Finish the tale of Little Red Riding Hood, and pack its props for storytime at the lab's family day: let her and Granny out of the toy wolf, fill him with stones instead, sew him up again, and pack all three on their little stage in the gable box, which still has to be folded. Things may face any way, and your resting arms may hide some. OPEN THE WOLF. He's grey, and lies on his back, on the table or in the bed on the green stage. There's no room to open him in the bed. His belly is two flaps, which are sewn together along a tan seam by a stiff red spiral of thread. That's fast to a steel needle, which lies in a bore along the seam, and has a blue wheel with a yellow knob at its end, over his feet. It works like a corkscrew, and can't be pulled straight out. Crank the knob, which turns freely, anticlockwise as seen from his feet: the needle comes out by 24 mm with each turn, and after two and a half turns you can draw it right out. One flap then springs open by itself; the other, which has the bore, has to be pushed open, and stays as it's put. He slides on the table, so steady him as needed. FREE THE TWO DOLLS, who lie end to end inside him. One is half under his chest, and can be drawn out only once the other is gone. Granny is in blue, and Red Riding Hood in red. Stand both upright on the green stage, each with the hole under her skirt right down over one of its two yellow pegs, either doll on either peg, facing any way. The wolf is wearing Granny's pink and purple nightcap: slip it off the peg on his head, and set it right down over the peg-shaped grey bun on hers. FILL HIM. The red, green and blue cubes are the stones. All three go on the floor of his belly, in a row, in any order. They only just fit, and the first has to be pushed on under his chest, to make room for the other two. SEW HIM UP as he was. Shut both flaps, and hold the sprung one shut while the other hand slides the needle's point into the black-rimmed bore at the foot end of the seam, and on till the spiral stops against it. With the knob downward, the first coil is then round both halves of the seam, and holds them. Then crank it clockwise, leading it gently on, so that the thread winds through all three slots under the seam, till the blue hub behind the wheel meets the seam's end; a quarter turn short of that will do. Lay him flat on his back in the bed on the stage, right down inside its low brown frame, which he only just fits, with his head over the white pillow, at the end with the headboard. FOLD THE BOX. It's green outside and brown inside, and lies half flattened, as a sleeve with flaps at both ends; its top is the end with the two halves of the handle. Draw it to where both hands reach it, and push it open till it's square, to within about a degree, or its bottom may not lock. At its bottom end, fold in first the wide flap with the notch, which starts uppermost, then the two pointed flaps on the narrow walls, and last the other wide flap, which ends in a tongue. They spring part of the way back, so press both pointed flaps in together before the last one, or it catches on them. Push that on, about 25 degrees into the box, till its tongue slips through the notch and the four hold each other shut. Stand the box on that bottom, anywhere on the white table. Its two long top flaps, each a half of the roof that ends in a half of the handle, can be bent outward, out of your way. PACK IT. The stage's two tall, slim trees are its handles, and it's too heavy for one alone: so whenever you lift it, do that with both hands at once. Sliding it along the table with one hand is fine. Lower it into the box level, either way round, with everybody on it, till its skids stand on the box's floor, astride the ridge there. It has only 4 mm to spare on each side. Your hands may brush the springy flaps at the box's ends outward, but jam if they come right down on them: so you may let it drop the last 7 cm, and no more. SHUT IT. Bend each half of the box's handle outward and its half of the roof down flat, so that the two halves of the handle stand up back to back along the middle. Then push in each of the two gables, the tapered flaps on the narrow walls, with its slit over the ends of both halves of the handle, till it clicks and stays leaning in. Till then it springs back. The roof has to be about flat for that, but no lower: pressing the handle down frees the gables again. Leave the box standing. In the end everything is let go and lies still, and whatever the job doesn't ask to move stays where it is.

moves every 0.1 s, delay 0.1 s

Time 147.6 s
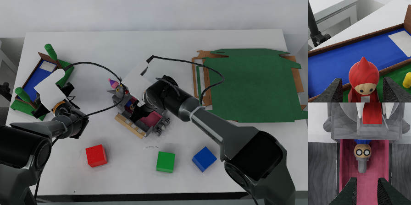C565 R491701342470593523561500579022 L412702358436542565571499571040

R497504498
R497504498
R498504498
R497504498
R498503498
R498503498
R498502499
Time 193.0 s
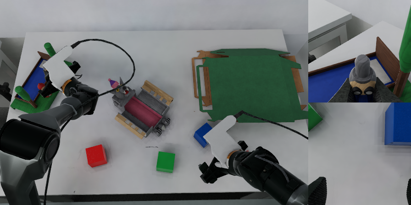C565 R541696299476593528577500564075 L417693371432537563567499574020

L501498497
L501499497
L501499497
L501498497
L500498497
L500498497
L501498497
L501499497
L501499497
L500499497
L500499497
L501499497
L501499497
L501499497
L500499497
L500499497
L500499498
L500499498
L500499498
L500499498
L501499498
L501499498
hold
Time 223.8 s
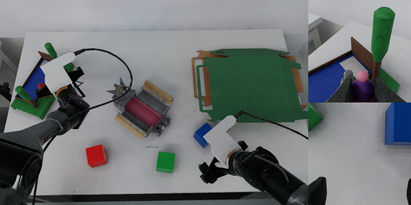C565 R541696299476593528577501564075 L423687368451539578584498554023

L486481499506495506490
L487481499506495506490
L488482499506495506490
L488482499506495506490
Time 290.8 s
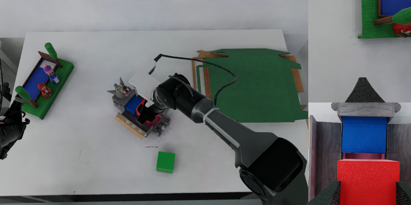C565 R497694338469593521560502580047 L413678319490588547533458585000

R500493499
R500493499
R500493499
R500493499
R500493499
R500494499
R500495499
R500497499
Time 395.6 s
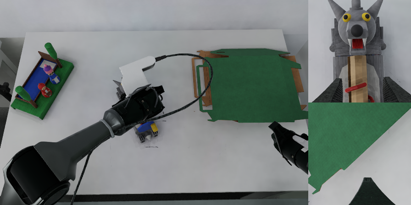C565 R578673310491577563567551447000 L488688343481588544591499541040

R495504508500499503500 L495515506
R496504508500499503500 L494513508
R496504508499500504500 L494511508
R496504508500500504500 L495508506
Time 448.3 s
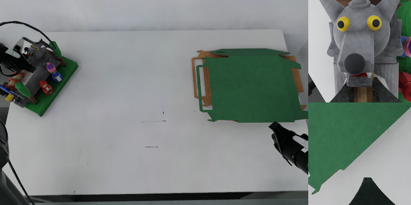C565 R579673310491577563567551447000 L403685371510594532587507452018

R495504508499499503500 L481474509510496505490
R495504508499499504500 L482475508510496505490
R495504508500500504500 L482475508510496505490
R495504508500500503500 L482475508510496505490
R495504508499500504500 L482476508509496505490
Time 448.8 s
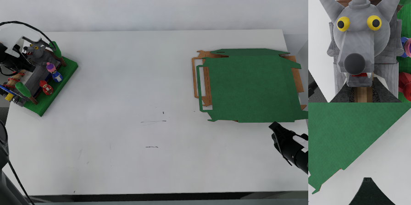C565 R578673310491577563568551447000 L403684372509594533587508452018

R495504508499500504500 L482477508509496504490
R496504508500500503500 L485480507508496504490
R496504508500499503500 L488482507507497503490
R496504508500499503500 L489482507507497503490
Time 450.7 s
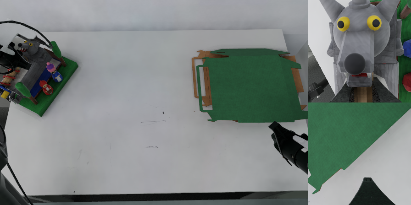C565 R578673310491577564567552447000 L400681373506592538588512455018

R497503505 L493489505504499502490
R498503503 L493489505504499502490
R499503502 L493490505504498502490
R500503502 L493490504504498502490
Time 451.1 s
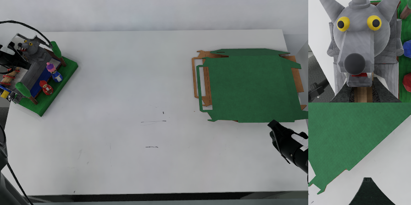C565 R577673311490576564567553448000 L400681373506592538588513455018

R500503502 L493490504504499502490
R500503502 L493490504504499502490
R500503502 L497494505501499502490
R500503502 L500497506500499502490
R500503502 L502498507499499502490
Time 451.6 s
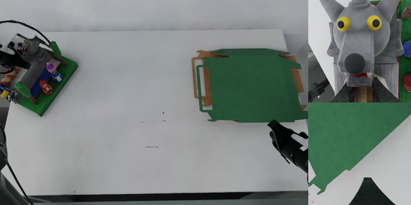C565 R577673311490576564567553448000 L400681373506593537588513455018

R500502501 L503500507498499502490
L504501507498499501490
L504500507498499501490
L504500507498499501490
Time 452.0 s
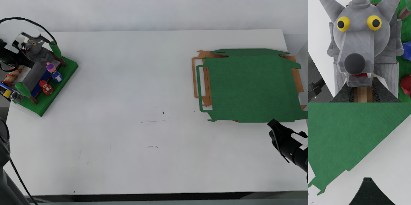C565 R577673311489576564566553447000 L402683374506594534588511454018

L502499505
L499497504
L497495503
L496494503
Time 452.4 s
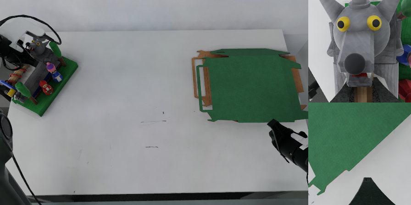C565 R577674311489576564566553447000 L404684375506595531588510454018

L496494502
L496494502
L496494502
L496494502
L496494502
L497484510506499503490
L499474517511498503490
L500479517511498503490
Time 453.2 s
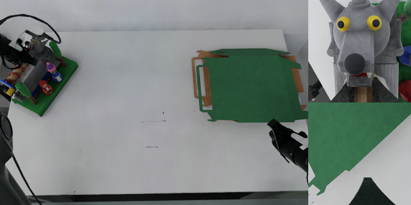C565 R577674311489576564566553447000 L403683376505594533588511455018

L501485514509498503490
L501490509506499502490
L500492505504499502490
L499495504503500502490
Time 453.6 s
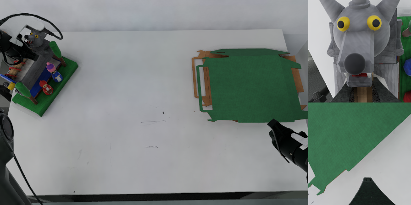C565 R577674311489576564566553447000 L404680379503592538589515457018

L498497504503499502490
L498498504503499502490
L498500505503499502490
L498501505502500502490
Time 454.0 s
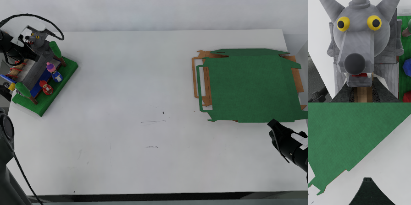C565 R577674311489576564566553447000 L404681379502593538589515457018

L498502505501500503490
L498503505501500503490
L497502505
L496503505
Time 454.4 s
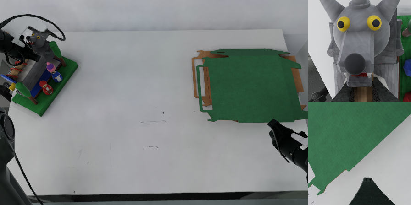C565 R577674311489576564566553447000 L404681379502593537588516456018

L496503505
L497503505
L497503505
L496503504
L496503504
L496503505
L497503505
L496503505
L497503505
L497503504
L497503505
L496503505
L496503504
L496503504
L497503505
L497503505
L497503505
L496503504
L496503504
L496503504
L497503504
L497502504
L496503504
L497495501502499500490
L498487497503500499490
L497491493501500498490
L495493490500501497490
L494494491
L495497492499501498490
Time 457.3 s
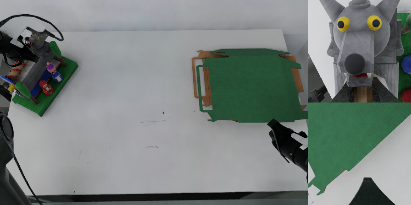C565 R577674311489576564566553447000 L404681378503593537589514456018

L496499494498501498490
L498498495
L499500498498501499490
L500502501498500500490
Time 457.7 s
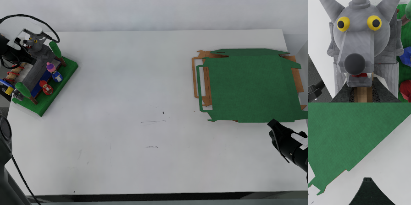C565 R577674311489576564566553447000 L403682376505594534589512455018

L500503502498500501490
L501502502
hold
L501497500
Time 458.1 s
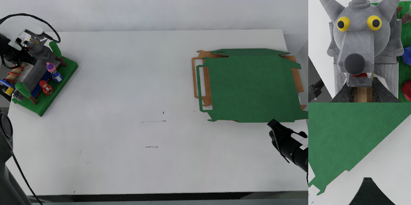C565 R577674311489576564566553447000 L402683376504595532589511455018

L501496499
L501496499
L500496499
L500496499
L501496499
L503498499
L505500499
L507501499
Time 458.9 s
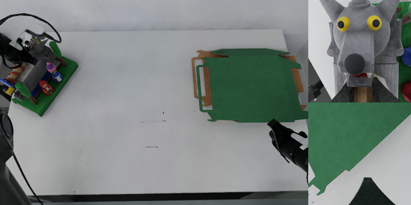C565 R577674311489576564566553447000 L403684376504595531588511455018

L507502499
L505498499
L503495500
L501493500
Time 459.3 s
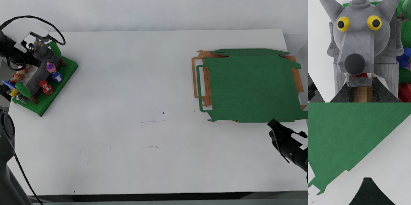C565 R577674311489576564566553447000 L405686376504595530588510454018

L500493500
L500494499
L500493499
L500494500
L499494500
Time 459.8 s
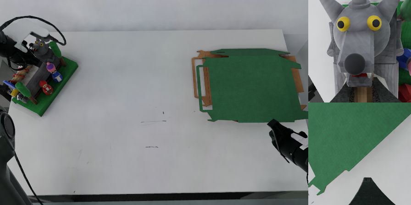C565 R577674311489576564566553447000 L405686376504595530588510454018

L500494500
L499494500
L498494501503500501490
L498496501
L498498501
L499500501501500501490
L499501501500500501490
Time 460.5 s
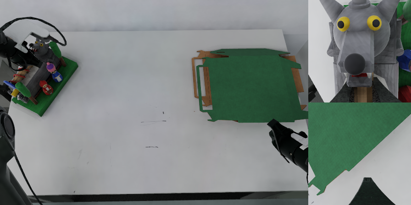C565 R577674311489576564566553447000 L405687376504595531588511455018

L500501501
hold
hold
hold
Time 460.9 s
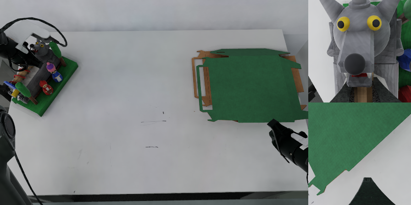C565 R577674311489576564566553447000 L405688376504595531588511454018

L499498501
hold
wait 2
L500501501498500501490
L500503501497500502490
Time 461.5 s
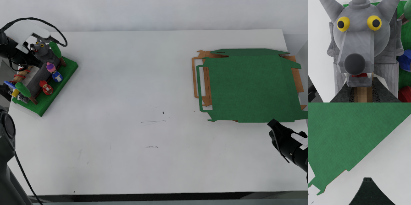C565 R577674311489576564566553447000 L405688376503595531588512455018

L501505501495500503490
L501506501494500503490
L500507498495500502490
L500507495495500501490
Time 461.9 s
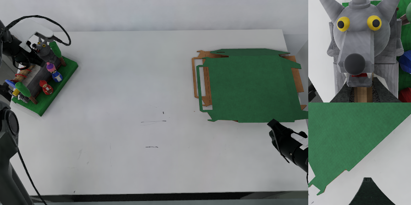C565 R577674311489576564566553447000 L405689377501596527588512454018

L499506494496500500490
L499508494495500500490
L499510493495500500490
L499510493495500500490
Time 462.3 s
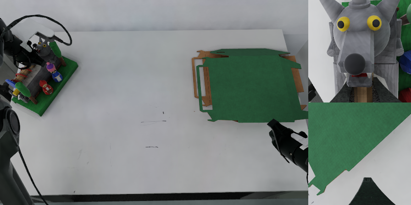C565 R577674311489576564566553447000 L405689378500596526588512454018

L499510493495500500490
L499510493495500500490
L499510493495500500490
L499510493495500500490
L499510493495500500490
L499509493495500499490
L499508493496500499490
L499508493496500499490
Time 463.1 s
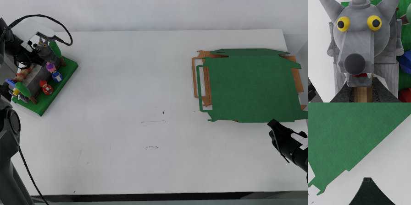C565 R577674311489576564566553447000 L405690378500597526588513454018

L499508493496500499490
L499508493496500499490
L499508493496500499490
L499508493496500499490
L499508494496500499490
L499507494497500499490
L499507495
L499507495
L499507495497500500490
L499507494497500499490
L499507494497500499490
L499507494497500500490
L499507494497500500490
L499507494497500499490
L499507494497500499490
L499507494497500499490
L499507494497500499519
L499507494497500499519
L499507495497500500514
L500504499
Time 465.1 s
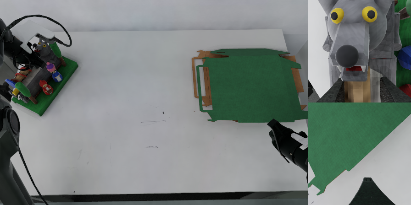C565 R577674311489576564566553447000 L405691376500597524588511454035

L500503499
L501503500
L501502500
L501502501
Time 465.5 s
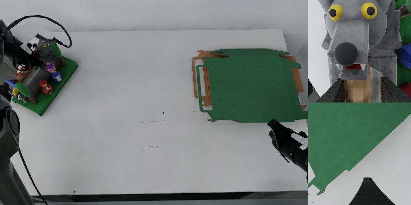C565 R577674311489576564566553447000 L405691376500597523588511453036

L501502501
L501502501
L501502501
L501502501
L501502501
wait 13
L500490500506500493500
L500481499512500487500
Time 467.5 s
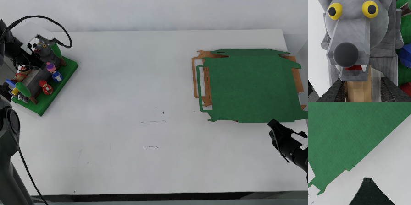C565 R577674311489576564566553447000 L405692376500597523588511453036

L499473498517497484500
L498466498520494484500
L498465499521490486500
L497465499521488488500
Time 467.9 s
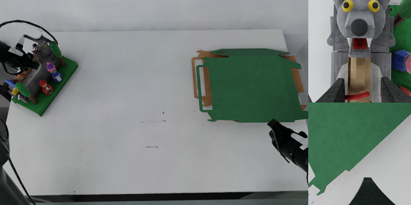C565 R577674311489576564566553447000 L404686374514592537591502460036

L499468498520486490500
L501470498520485490500
L515478496516487493495
L527485495513489495495
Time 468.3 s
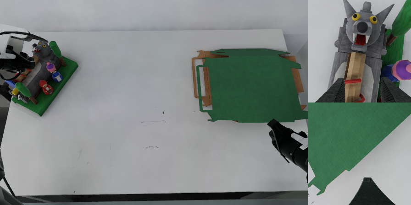C565 R577674311489576564566553447000 L405679371517581556597498474035

L522490498509493497500
L528495500506495498500
L532498500504496499500
L537500498504496500500
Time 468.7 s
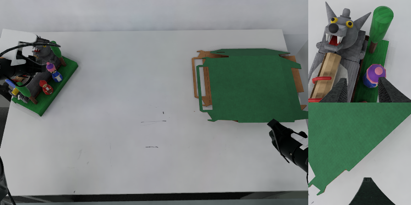C565 R577674311489576564566553447000 L415677368515577562598497480032

L526499500503497500500
L525499500503497501500
L528499500504496501500
L535500499504496502500
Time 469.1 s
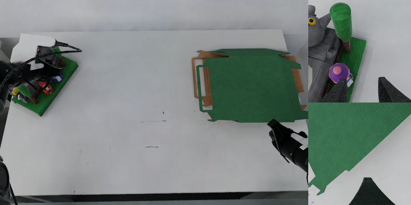C565 R577674311489576564566553447000 L426679366514577562598497482032

L525498502504497501500
L525497503505498501500
L529497502506498502500
L536497501506498502500
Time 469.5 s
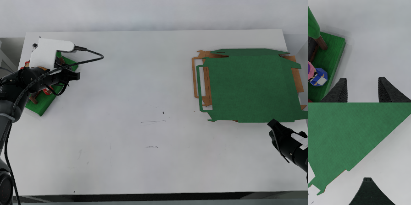C565 R577674311489576564566553447000 L437680363512577563599497484032

L528496503506499502500
L528496504506499501500
L532496503506500501500
L539497501506500501500
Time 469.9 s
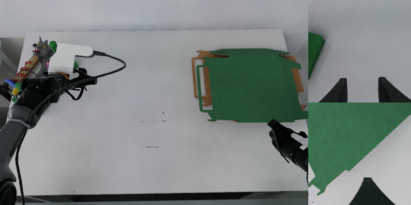C565 R577674311489576564566553447000 L448681360510577563599499485032

L531496503506501501500
L532496502505501501500
L536497501505501501500
L541499498504501501500
